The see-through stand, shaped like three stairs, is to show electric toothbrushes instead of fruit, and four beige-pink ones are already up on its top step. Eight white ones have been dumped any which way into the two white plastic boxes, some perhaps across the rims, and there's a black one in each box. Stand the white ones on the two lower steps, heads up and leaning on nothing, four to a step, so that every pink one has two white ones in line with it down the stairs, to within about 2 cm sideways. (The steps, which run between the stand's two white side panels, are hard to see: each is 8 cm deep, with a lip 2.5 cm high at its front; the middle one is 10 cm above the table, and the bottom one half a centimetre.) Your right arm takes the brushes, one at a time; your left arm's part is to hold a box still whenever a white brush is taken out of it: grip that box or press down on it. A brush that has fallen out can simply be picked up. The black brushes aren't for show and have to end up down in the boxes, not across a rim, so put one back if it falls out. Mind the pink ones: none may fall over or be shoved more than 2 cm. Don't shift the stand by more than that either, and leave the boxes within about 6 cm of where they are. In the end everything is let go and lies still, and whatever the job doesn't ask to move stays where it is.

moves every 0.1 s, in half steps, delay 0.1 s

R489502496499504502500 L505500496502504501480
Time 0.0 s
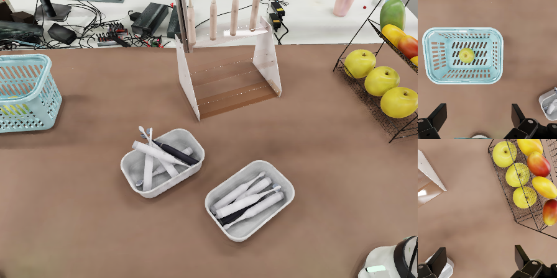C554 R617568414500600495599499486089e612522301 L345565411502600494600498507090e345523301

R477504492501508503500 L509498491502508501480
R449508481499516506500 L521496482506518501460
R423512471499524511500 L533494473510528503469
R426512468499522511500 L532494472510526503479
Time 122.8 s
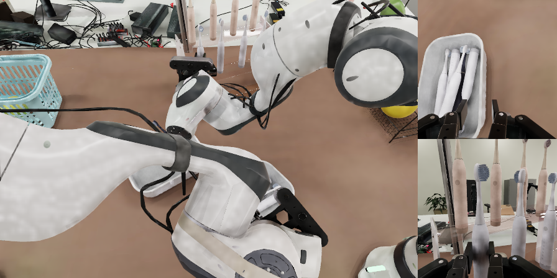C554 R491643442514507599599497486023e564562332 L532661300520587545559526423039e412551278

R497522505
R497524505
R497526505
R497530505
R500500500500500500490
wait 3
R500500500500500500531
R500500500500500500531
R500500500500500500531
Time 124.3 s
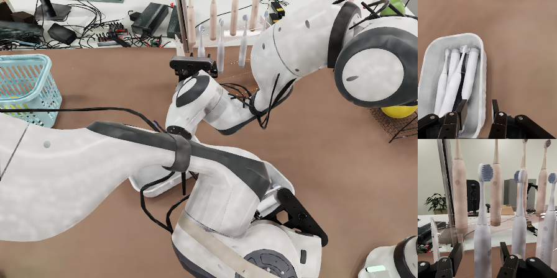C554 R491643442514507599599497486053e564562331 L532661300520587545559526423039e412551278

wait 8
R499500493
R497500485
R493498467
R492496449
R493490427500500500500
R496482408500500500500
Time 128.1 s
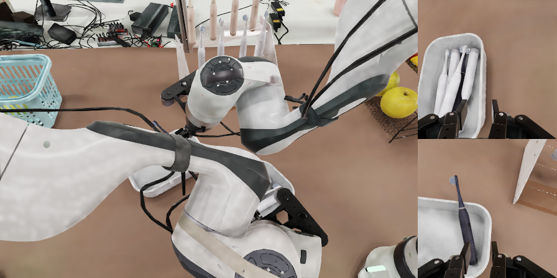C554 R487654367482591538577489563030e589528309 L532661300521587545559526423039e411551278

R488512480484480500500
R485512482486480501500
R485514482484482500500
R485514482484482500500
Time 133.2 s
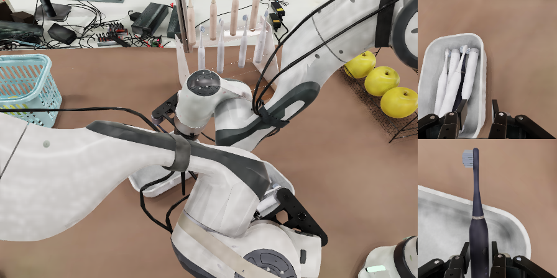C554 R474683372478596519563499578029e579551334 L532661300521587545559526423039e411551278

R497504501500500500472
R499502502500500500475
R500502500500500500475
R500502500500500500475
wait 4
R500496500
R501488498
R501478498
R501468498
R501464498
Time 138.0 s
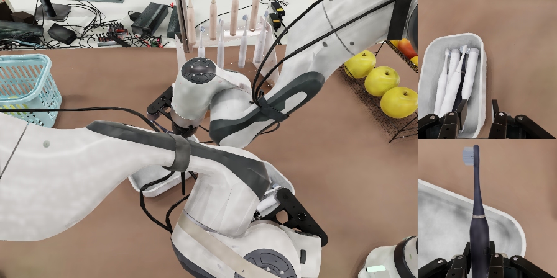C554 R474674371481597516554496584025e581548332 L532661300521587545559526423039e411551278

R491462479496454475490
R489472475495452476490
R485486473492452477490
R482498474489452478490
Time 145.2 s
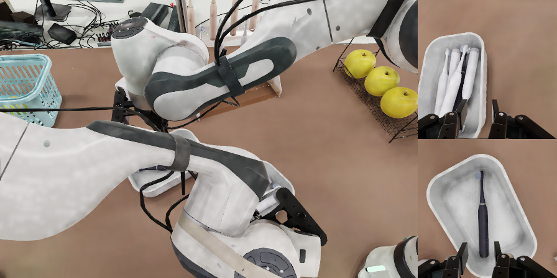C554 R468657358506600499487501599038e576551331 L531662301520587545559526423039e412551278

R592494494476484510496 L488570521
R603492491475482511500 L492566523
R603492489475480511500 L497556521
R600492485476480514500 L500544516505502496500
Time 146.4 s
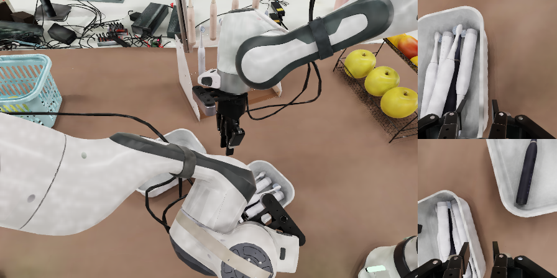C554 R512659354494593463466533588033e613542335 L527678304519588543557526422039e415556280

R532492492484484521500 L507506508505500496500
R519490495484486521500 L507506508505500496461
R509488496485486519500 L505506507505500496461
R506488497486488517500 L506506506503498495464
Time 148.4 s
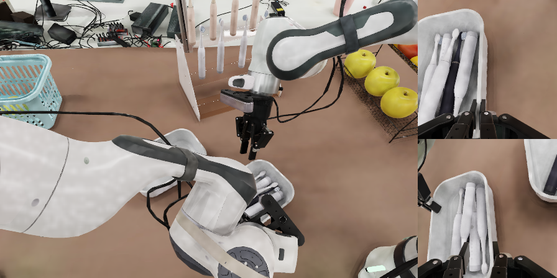C554 R525662352486583446449540576033e629549339 L528678305521587545558526423008e415556280

hold
hold
hold
hold
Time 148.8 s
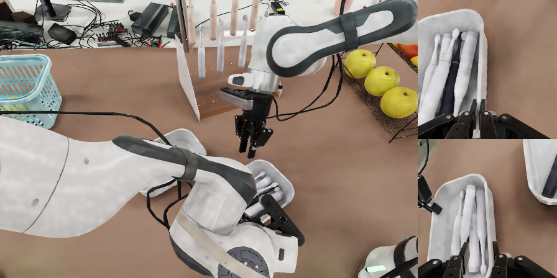C554 R524662353485582445449541576033e629550339 L528678305521587545558526423008e415557280

hold
hold
R504504493503504504500
R504508484502506508500
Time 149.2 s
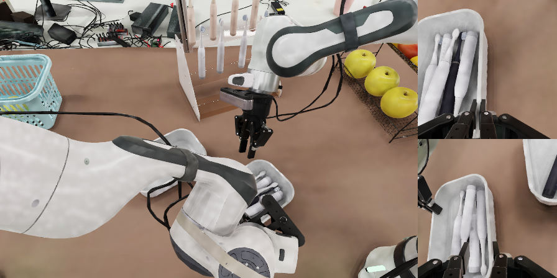C554 R524662353485582445449541576033e630550339 L528678305521587545557527423008e415557280

R510518466503512520500
R512526450506518531500
R517534432504522541500
R520536419506526547500
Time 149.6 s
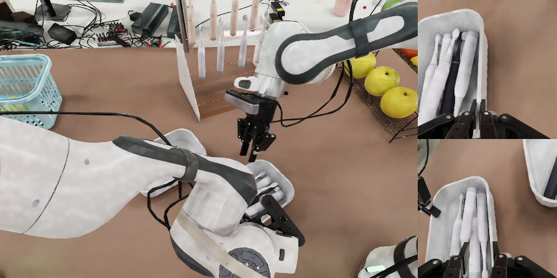C554 R525663349476582447449536578033e635550337 L528678305521587545557527423008e415557280

R518534414506528551500
R514530414506528551500
R505524421506524547500
R498522430506520542500
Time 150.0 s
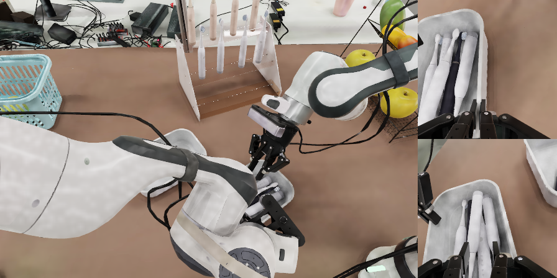C554 R530670339453575453453524585033e651554332 L528678305521587545557527423008e415557280

R483520445508514532500
R472520459506510522500
R465520469506506515500
R463524477507504508500
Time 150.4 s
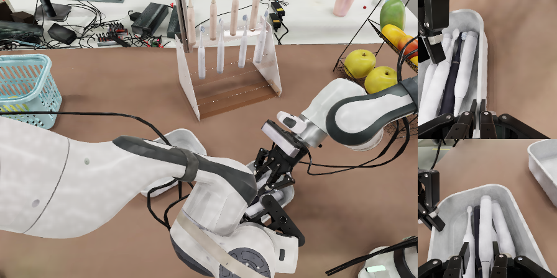C554 R529673331440568457456517588033e659561331 L528678305521587545557527423008e415557280

R462528479506502506500
R462530479505502503500
R465528481505500503500
R469526485505502503500
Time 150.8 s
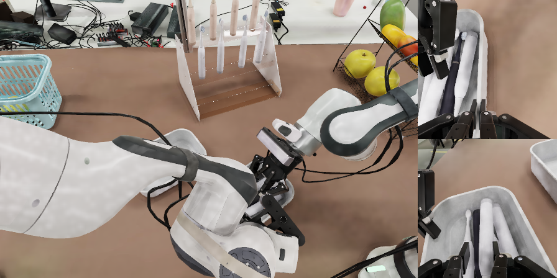C554 R525677327439567458457516589033e656563335 L528678305520587545558527423008e415557280

R473522492505502503500
R476520494
R480514495
R481512496
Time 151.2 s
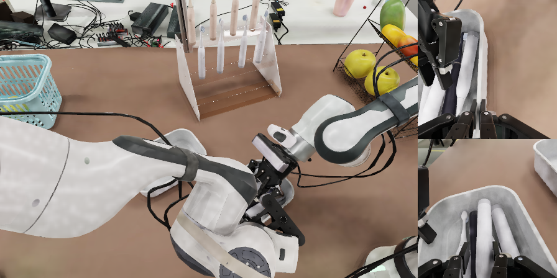C554 R523680326439567458457516589033e652564339 L528678305520587545558527423008e415557280

R483510497
R483510497
R485508498
R487506499
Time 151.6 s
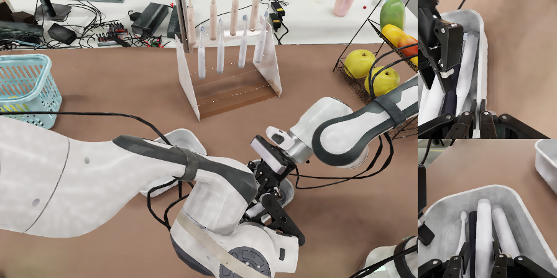C554 R522681325439567458456516589033e651565340 L528678305520587545558527423008e415557280

R488504500
R488502500
R491502500
R492500498
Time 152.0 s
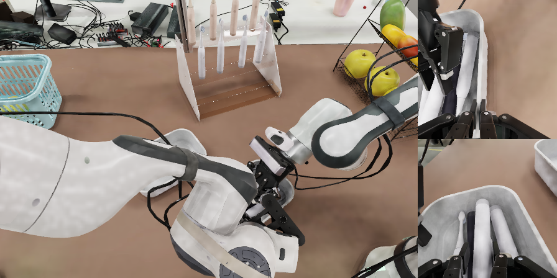C554 R521681325438567459456514589033e650566341 L528678305520587545558527423008e415557280

R497500498500502500466
R498500499498502499466
R502500501498500499468
R503500499500500500476
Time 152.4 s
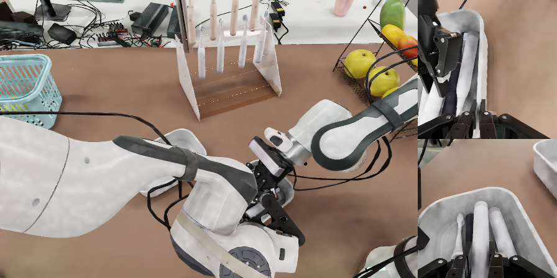C554 R520681325437567460457514589024e650567341 L528678305520587545558527423008e415557280

R503500499500500500476
R503500499500500500476
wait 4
R503492502
R505486503
R505466503
R506444501
R506420497
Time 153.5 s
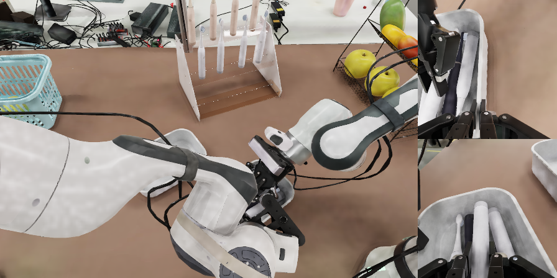C554 R520680326437566460458513590024e651566340 L528678305520587545558527423008e415557280

R511406492
R516420493
R520438493501498494490
R519466490499498493490
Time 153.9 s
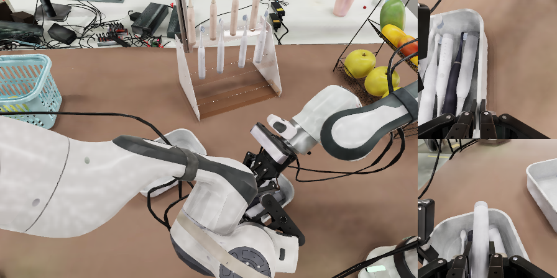C554 R518668327435565460458512590024e656563335 L528678305520587545558527423008e415557280

R518484489499496493490e510478478
R513494489499496493490
R511496492501496494490
R510496494
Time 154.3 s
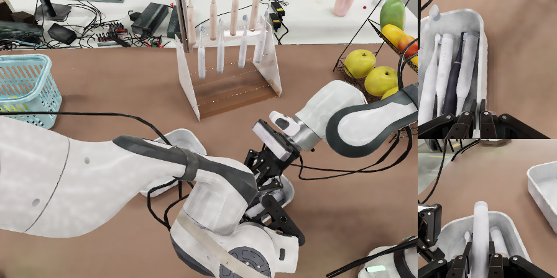C554 R519665326436565460458513590024e658562332 L528678305520587545558527423008e415557280

R509496496
R510496499
R509498500
R507500499
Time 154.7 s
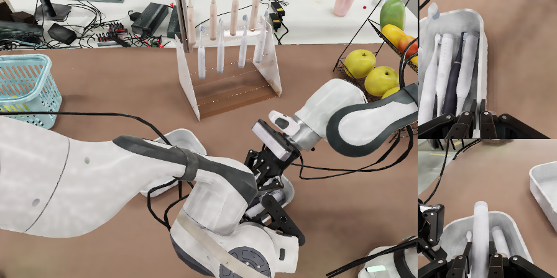C554 R520665325437566459457514589024e658561332 L528678305520587545558527423008e415557280

R504500500
hold
hold
hold
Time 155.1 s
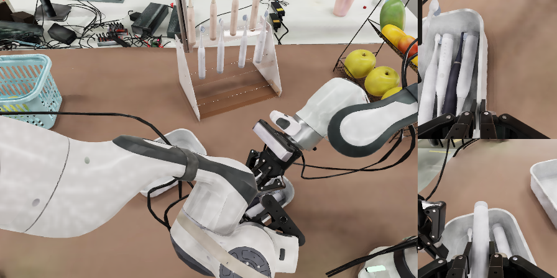C554 R521665325438568460457514589024e658559331 L528678305521587545558526423008e415557280

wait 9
R499496506504500500490
R501494510511500501490
R508488527524496498490
R515486543537494495490
R525486562551492492490
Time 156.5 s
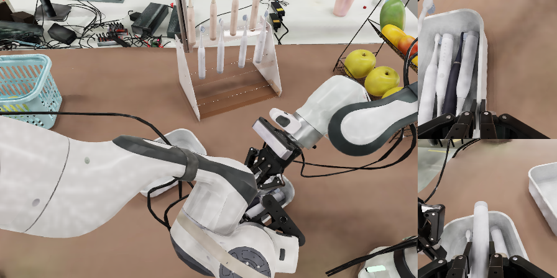C554 R520663327438568462456510589024e658557329 L528678305521587545558526423008e415557280

R534488574559490489490
R540492584561490486490
R543494591562488484490
R544496598560486483490
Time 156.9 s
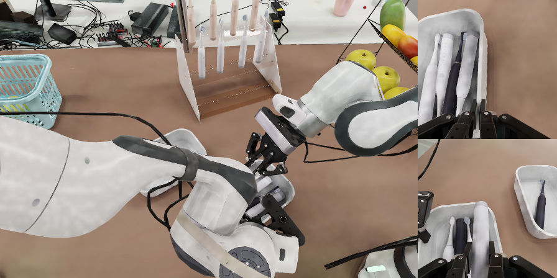C554 R523658337442578476452491587024e655548322 L528678305521587545558526423008e415557280

R542496601558486482490
R532498586547488485490
R531496593545488484490e451450468
R529492601545488484490e448454471
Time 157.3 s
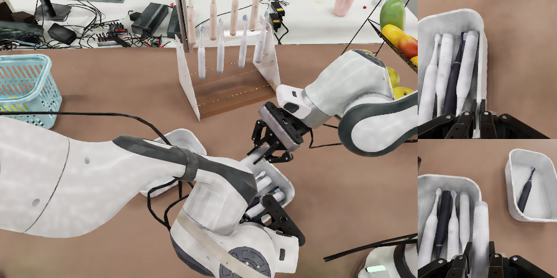C554 R528658348449585492446475580024e650538315 L528678305521587545558526423008e415557280

R524490596542490487490
R523488602542490487490
R525488608543490485490
R523488602541488484490
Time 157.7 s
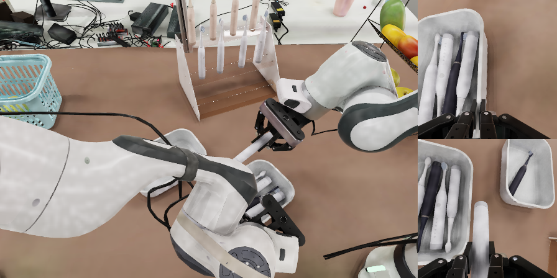C554 R532657359455589504440466572024e645534312 L528678305521587545558526423008e415557280

R525488608542488482490
R527486611543486480490
R525486608540488481490e419466485
R526488613540486481490
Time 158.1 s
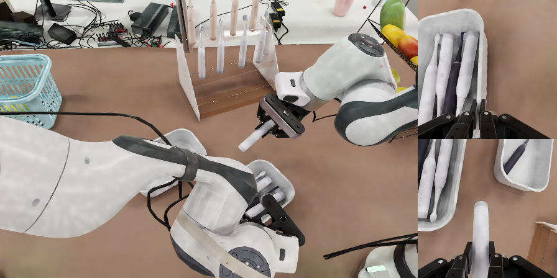C554 R536656371462591516433461563024e637529309 L528678305521587545558526423008e415557280

R524488617541486479490
R518488611538486482490
R517486613539486478490
R517482617540484477490
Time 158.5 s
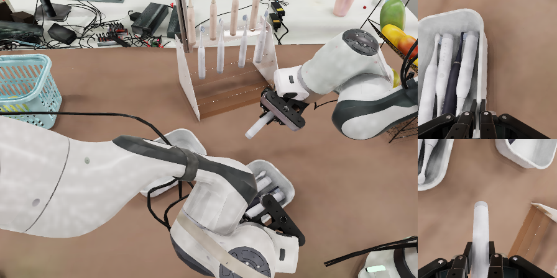C554 R541657384470591527426459553024e627526309 L528678305521587545558526423008e415557280

R517478610539486476490
R516472612539488476490
R515472613539488476490
R515476600534490480490
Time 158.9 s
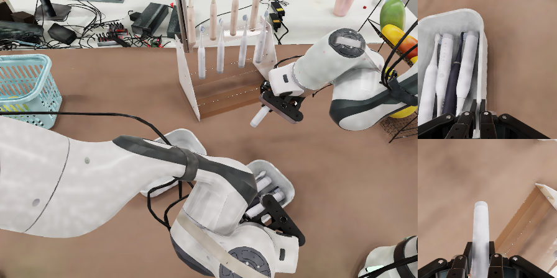C554 R545657398479589540417462541024e616525311 L528678305521587545558526423008e415557280

R520484600532492476490
R520494603531492474490
R515502588524492477490
R511510591524492477490
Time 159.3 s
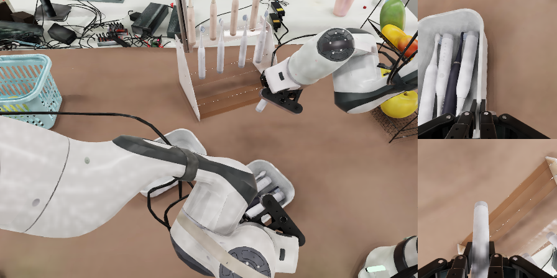C554 R549654411488584554410468530024e613527314 L528678305521587545558526423008e415557280

R514516595526492473490
R509518578522492478490
R507522582521492475490
R509524587524492470490
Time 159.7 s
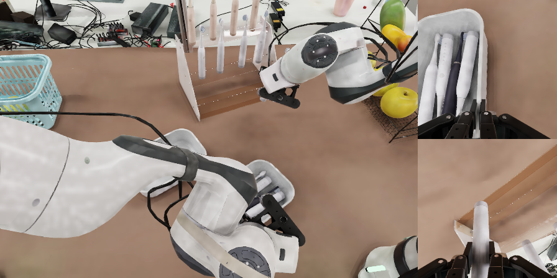C554 R552655423498577563405478523024e614530320 L528678305521587545558526423008e415557280

R511528595526492466490e477546565
R508534596525490464490e473552570
R504542592518492471490
R500546582512494479490
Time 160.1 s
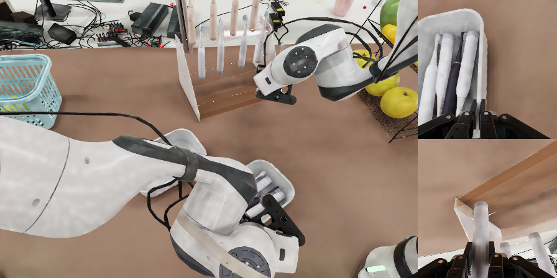C554 R554656435508568573402493518024e612535326 L528678305521587545558526423008e415557280

R499544564508494486490
R500548550503494490490
R499550538501496494490
R497546530500496496490
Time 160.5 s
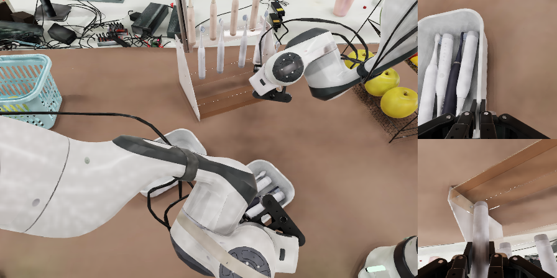C554 R554660443511565575402497517024e611540333 L528678305521587545558526423008e415557280

R496546523500496496490
R497542517500496496490
R499542513501496494490
R499540511503496495490
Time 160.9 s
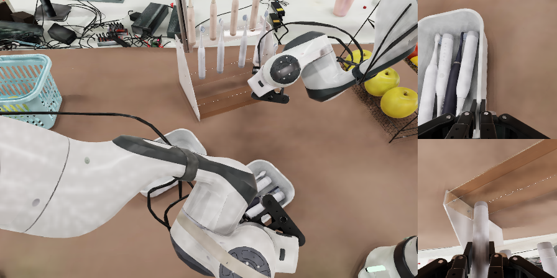C554 R554664445511565575402498517024e611544337 L528679305521587545558526423008e415557280

R500534509502496497490
R500534509
R501534510
R502530508
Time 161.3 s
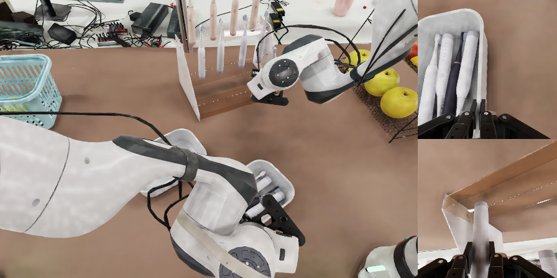C554 R554667445511565575401499516024e611546338 L528679305521587545558526423008e415557280

R501526507
R501522507
R501518507
R501518507
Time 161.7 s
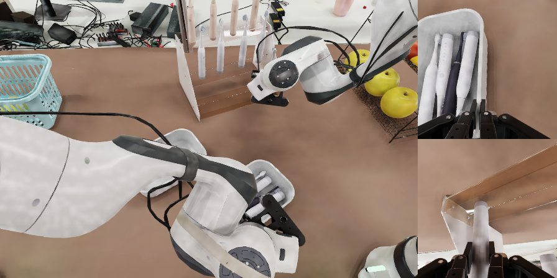C554 R554668445511565575401499516024e611547339 L528679305521587545558526423008e415557280

R502518505
R500516504
R499512502
R499506502
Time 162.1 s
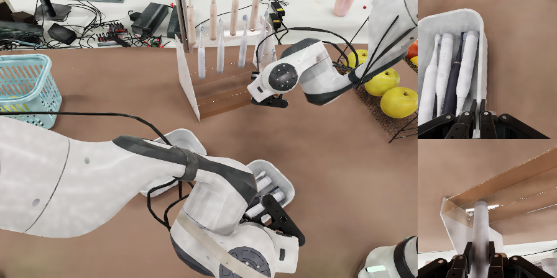C554 R554670446511564576401499515024e610547339 L528679305521587545558526423008e415557280

hold
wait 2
R501504503496500500490
R502504505490500501490
R502504508486500501490
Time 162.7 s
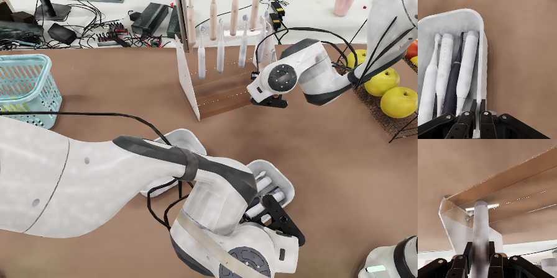C554 R554670446511564576401499516024e610548340 L528678305521587545558526423008e415557280

R502504508481498501490
R502506505483498502490
R501508503487496502490
R501510498490496501490
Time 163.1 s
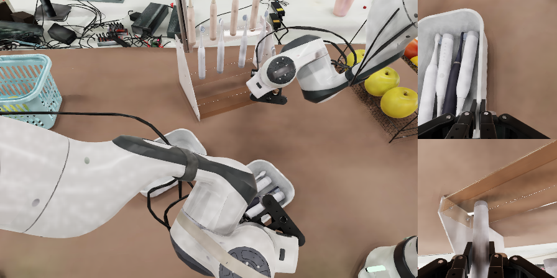C554 R554670448512567573401499517024e610548340 L528678305521587545558526423008e415557280

R500514496492496502490
R500516496492496502490
R500518496492496502490
R500500500500500500490
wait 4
R499500497496500500490
R500502496495500502490
R500506496492500502490
R500508496492500502490
R500510496493500501490
R498514495493498501490
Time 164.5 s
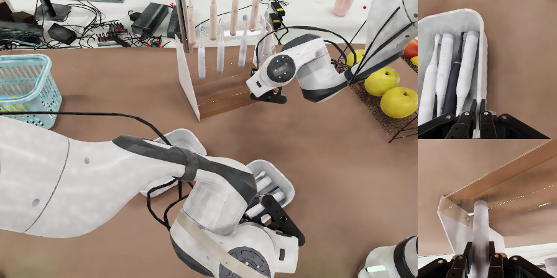C554 R554670448512567573402499518024e610549341 L528679305521587545558526423008e415557280

R498516495493498501490
R498518495493498501490
R498520495493498501490
R498524495493498501490
R500500500500500500490
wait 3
R500500500500500500530
R500500500500500500530
R500500500500500500530
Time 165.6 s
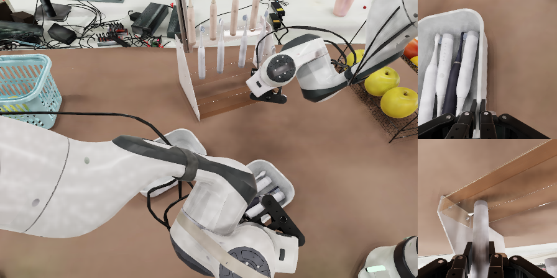C554 R554670448512567573402499518027e610549341 L528679305521587545558526423008e415557280

R498498499500500500522
R498494499500500500513
R498492499
R500494500
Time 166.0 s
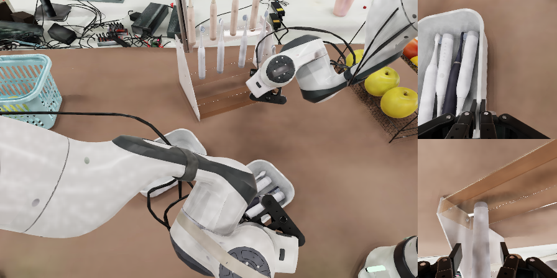C554 R554671449513568573402499518054e610549341 L528679305521587545558526423008e415557280

R503496499
R504496497
R504498497
R504498497
R504498497
R502498497
R502498497
R502498497
R500496491
R499492486
R498484471
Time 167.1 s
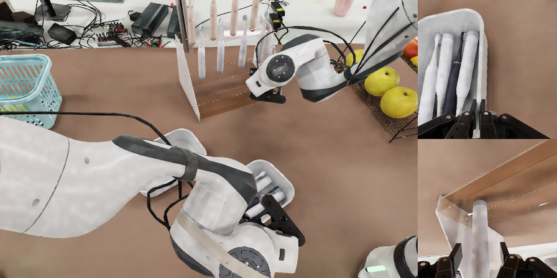C554 R554670449512567573402499518054e611549341 L528679305521587545558526423008e415557280

R498476458
R499466436
R502456419497502501500
R503452403493506505500
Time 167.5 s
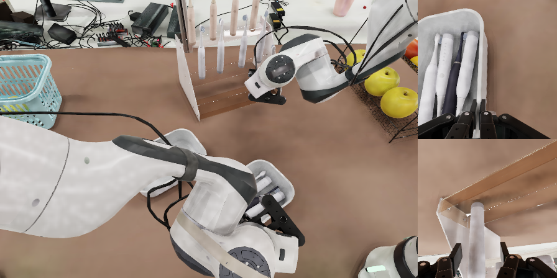C554 R552668444511568573401499516054e610546338 L528679305521587545558526423008e415557280

R506450395489510508500
R504456395481512514500
R499460394473514519500
R496466397467516523489
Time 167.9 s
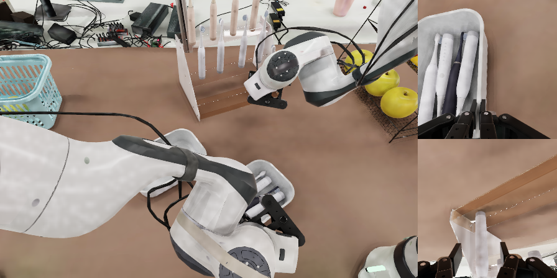C554 R550663431512573567402496522054e610538330 L528679305521587545558526423008e415557280

R493470402461516524489
R486472403461518524481
R481474402461518524490
R475476401461518524489
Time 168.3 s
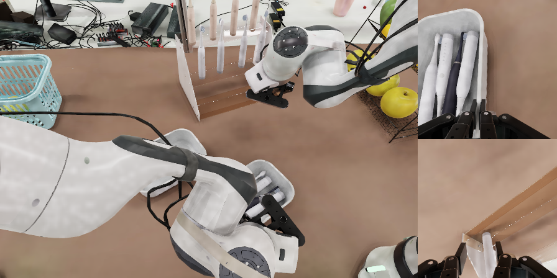C554 R548659417508587549406490534037e610531321 L528679305521587545558526423008e415557280

R472478402462518522500
R482480433475512516500
R482482437476514514500e487476454
R481486432473516512500
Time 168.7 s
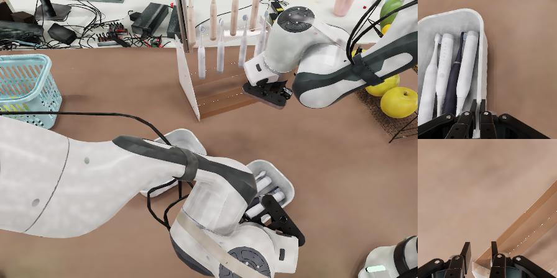C554 R544658403503595530411488545030e611528315 L528679305521587545558526423008e415557280

R484486447479512509500
R479482443477514508500
R479484435472518509500
R483484452477514508500
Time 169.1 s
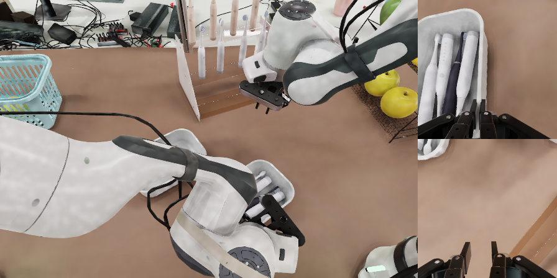C554 R540658392499599516416491554030e610526312 L528679305521587545558526423008e415557280

R479486447476516507500
R474488440470518508500
R479488456477514508500
R471488454473514508500
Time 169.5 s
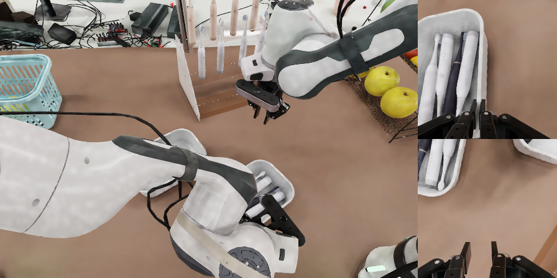C554 R537657381497600501422497563030e610525311 L528679305521587545558526423008e415557280

R466490447467518509500
R457492437460522510500
R448490437456526512500
R446492440453528510500
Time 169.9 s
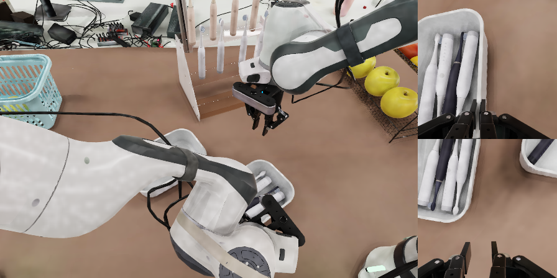C554 R535658370495599485428507569030e612526312 L528679305521587545558526423008e415557280

R445494446456526510500
R452494467466520508500
R456498476467518507500
R462500481469518506500
